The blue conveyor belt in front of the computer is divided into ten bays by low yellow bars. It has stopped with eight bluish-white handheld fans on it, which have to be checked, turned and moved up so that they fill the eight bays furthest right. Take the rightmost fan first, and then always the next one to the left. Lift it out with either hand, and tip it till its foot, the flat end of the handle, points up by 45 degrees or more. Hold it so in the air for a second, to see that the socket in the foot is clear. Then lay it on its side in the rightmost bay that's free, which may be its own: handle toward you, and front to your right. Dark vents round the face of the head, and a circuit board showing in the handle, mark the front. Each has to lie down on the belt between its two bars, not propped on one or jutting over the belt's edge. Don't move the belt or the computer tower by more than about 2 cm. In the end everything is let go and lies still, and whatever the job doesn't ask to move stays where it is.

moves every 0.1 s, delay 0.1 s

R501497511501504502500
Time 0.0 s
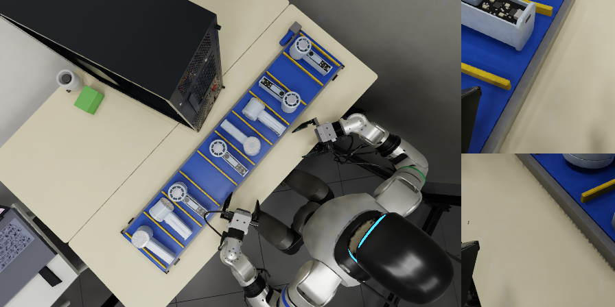C587 R557702270416542466464504593082e631676255 L514702230526548583595500470082e531679155

R503494522502508504500
R509491544503520510500
R515490560504529514500
R522490575504538517500
R527490582505542518500
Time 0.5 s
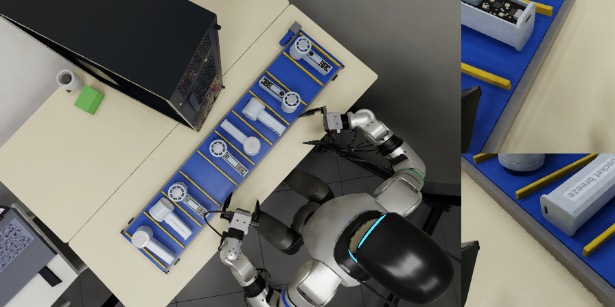C587 R560701285406532490489498599082e630679252 L514702230526548583595500470082e531679155

R532491584505546519500
R536492583505547518500
R540494576504543515500
R541496569503540513500
R535498550502527508500
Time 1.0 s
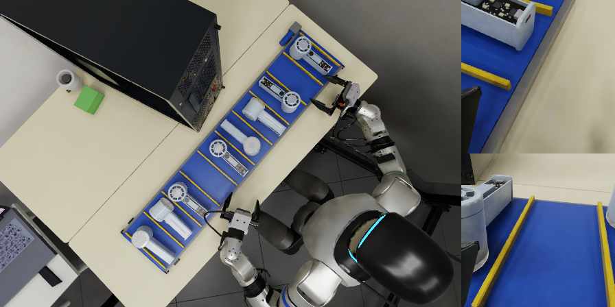C587 R574698320416507554554498584082e623685250 L514702230526548583595500470082e531679155

R527499533501515504500
R516500516501506501500
R506498506
R500496501
R498496501
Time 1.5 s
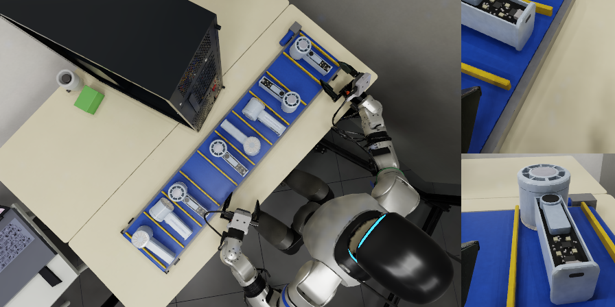C587 R583699331429503570570501571082e619686254 L514702230526548583595500470082e531679155

R498496501
R498496501
R498497500
R498497500
R498498500
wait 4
R499503503
R497507505
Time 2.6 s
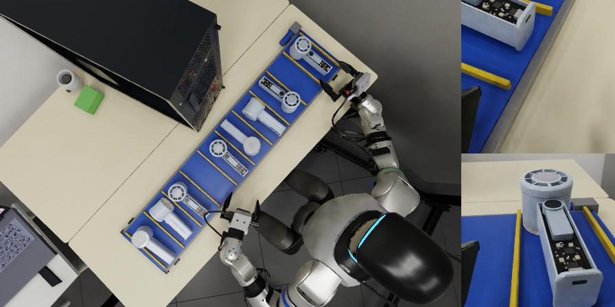C587 R582698331428501570570501572082e618686255 L514702230526548583595500470082e531679155

R493514508
R491520509
R491521509
R494521507498499497500
R496517503498499497487
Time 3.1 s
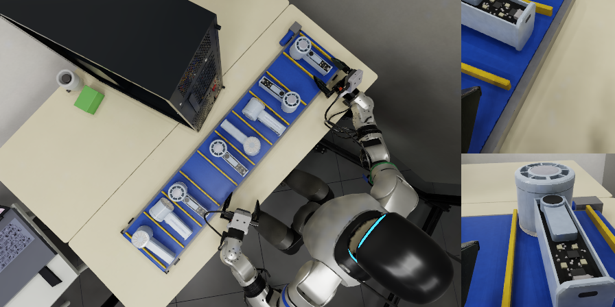C587 R579702336428499570570501572082e611685261 L514702230526548583595500470082e531679155

R498514500499499498487
R499509499499499498460
R500506498499499498460
R499504497499499498461
R498503498499499499479
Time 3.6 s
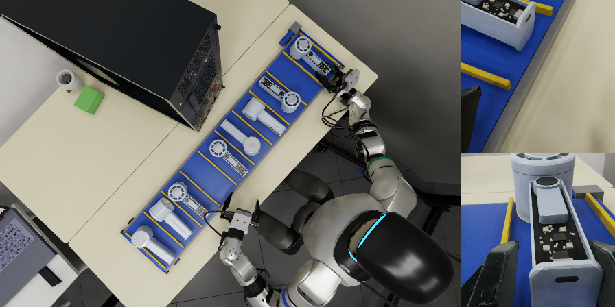C587 R578705337428501570570501572033e607682266 L514702230526548583595500470082e531679155

R497503498499499499488
R497504498499499499488
R497503498499499500488
R498499498
R499495498
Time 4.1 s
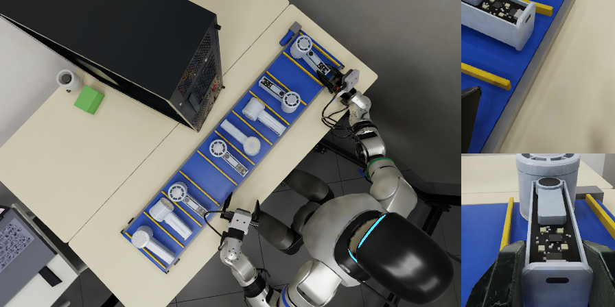C587 R578705337429501570570500571029e608682266 L514702230526548583595500470082e531679155

R507480501499492491490
R515468504499486483490
R521457507498479471490
R521448508499476466490
R522450504497479459490
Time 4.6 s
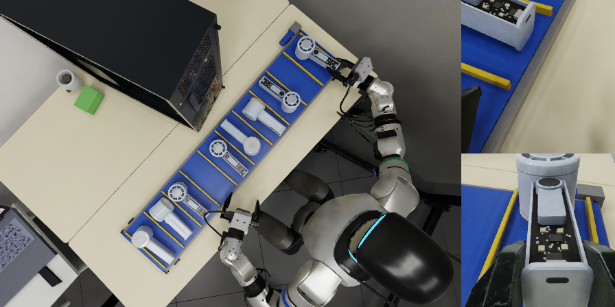C587 R584695338419525554552486584029e618675267 L514702230526548583595500470082e531679155

R521458499494483457490
R517464494490492457490
R515466492489499460490
R514482490488505469490
R511487493491507479490
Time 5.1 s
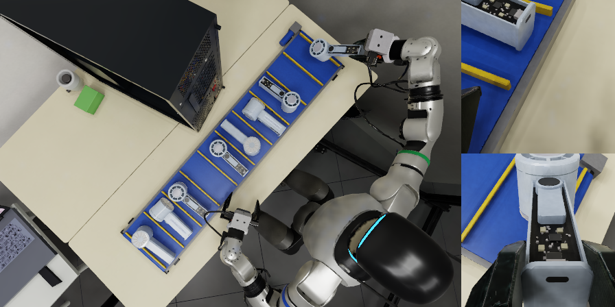C587 R591676337442575532519474595029e620651276 L514702230526548583595500470082e531679155

R509496496495506489490
R506496500499504495490
R503495501
R502493503
R501492503503500502490
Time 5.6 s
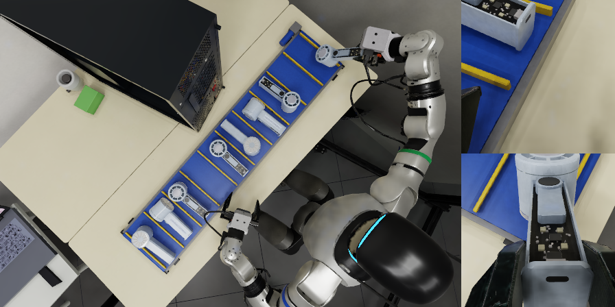C587 R593676335456586528520479596029e618646277 L514702230526548583595500470082e531679155

R501492503503500502490
R500493503502500502490
R501495502
R501498501
hold
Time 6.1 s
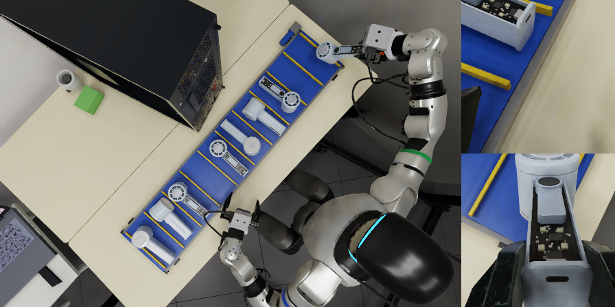C587 R593674336455584530521477595029e618646277 L514702230526548583595500470082e531679155

hold
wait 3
R497502502499504504490
R494503504497508509490
R491507507493516518490
R488510507489520526490
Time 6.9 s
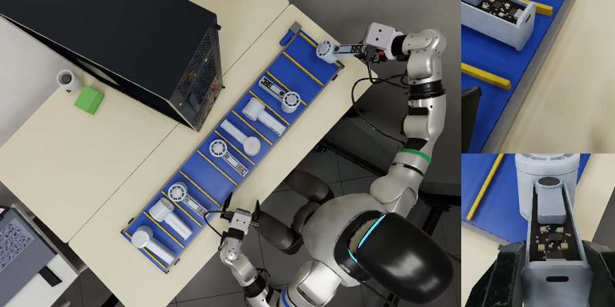C587 R593675337453582531528480594029e618647277 L514702230526548583595500470082e531679155

R489512507485524533490
R489513507484525536490
R489515505482525538490
R489515504481524539490
R489515502479524539490
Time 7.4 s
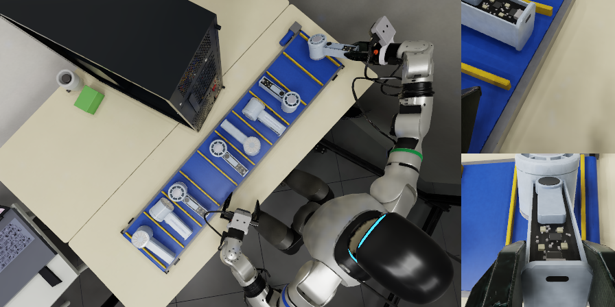C587 R589682340431562537561522576029e615653278 L514702230526548583595500470082e531679155

R488515501478523538490
R486514500477522538490
R485514500476521537490
R484513499475521537490
R483511498475520536490
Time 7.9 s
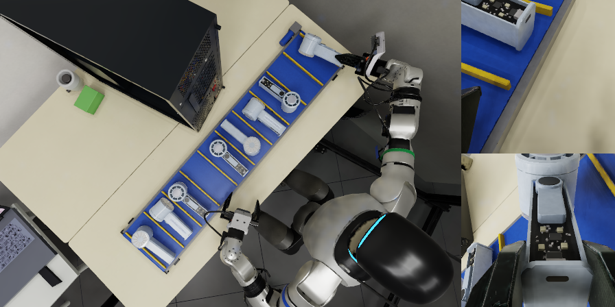C587 R586691340421536549556576534029e613658278 L514702230526548583595500470082e531679155

R483510497475519533490
R484508497476519531490
R489510498482514522490
R495510499488510514490
R496501502496505508490
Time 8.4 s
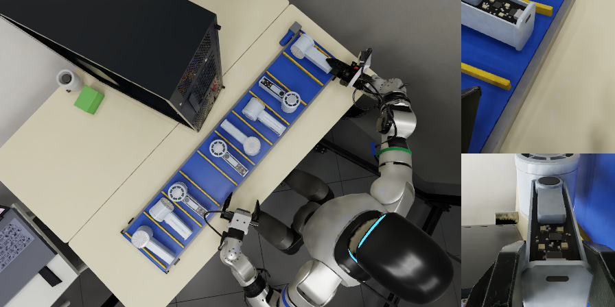C587 R580698339424524561523597491029e610657279 L514702230526548583595500470082e531679155

R496497502499502505490
R497497501
R497496501
R498496501
R498496501
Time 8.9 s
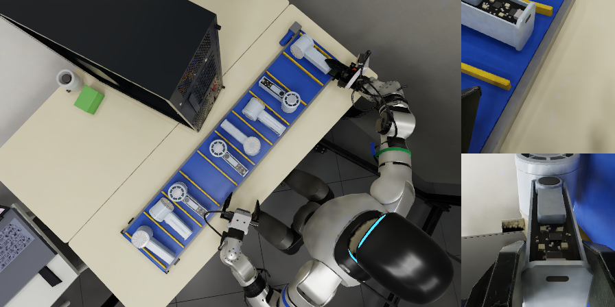C587 R580699339425522563518597487029e610658279 L514702230526548583595500470082e531679155

R498496502
R498497501
R499498501
hold
hold
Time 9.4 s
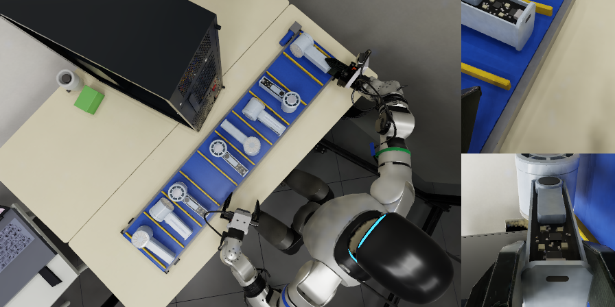C587 R579698339425521563517598489029e610659279 L514702230526548583595500470082e531679155

hold
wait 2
R501504500499501501490
R502508501498502502490
R502510501
R500507502
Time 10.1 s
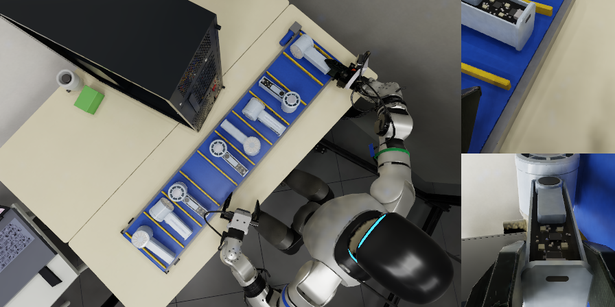C587 R580700339425521563516598487029e611661278 L514702230526548583595500470082e531679155

R500506502500500500516
R500506501499500499516
R504503496499498499512
R508501492
R516504484499495499500
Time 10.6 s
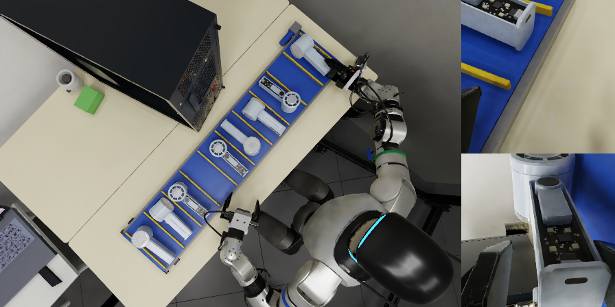C587 R580702339425520564515598487044e612668275 L514702230526548583595500470082e531679155

R521503479500493499500
R519504479500493498500
R514504482499494498500
R508501486499495498514
R505500487498495498514
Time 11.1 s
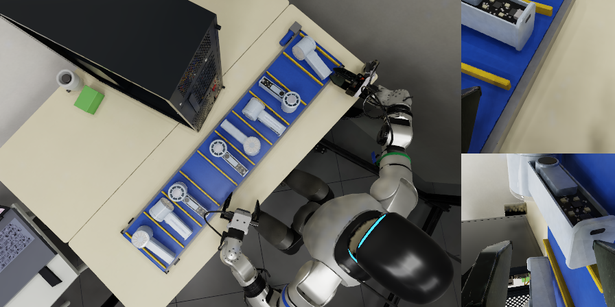C587 R587702331420519557515598488048e617669273 L514702230526548583595500470082e531679155

R492494485499488495507
R480491482499480493500e495487509
R464491483504471484500
R456496484508467477500
R459505486511471472500
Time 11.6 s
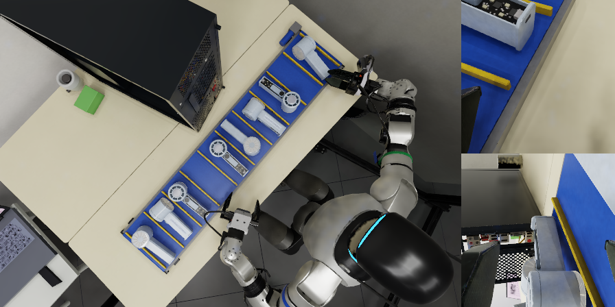C587 R577695326409524535526597500058e615666275 L514702230526548583595500470082e531679155

R468509489512477471500
R468507493517479469500
R462503495520478467500
R464503496522478463500
R467505497523480461500
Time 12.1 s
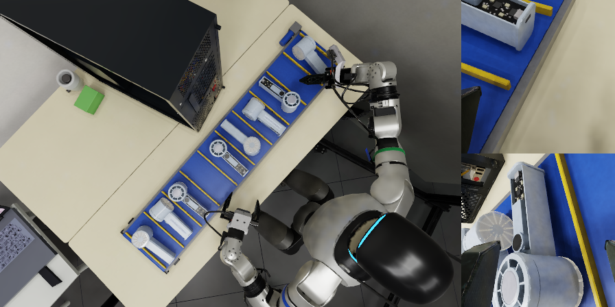C587 R558695322418556510556574537058e603661279 L514702230526548583595500470082e531679155

R472509496522483460500
R474510497523484459500
R479509498521487461500
R484509499521489463500
R491512498515494472500
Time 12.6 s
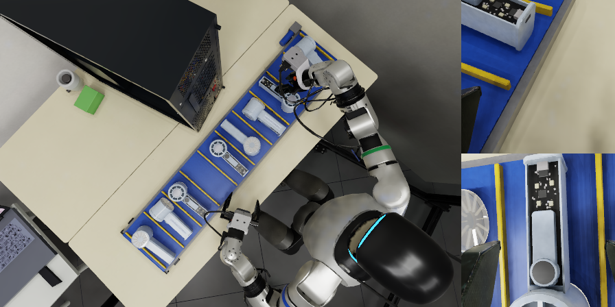C587 R541696318454588514565522572058e585655280 L514702230526548583595500470082e531679155

R494511498511497480500
R499505501507500489500
R501499504505500494500
R502497505504500497500
R501497504503500498500
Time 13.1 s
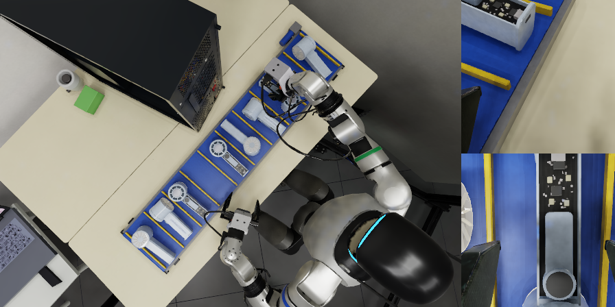C587 R539700316472594521564501577058e576653277 L514702230526548583595500470082e531679155

R500496504503500499500
R500497504
R500497503
R500498502
hold
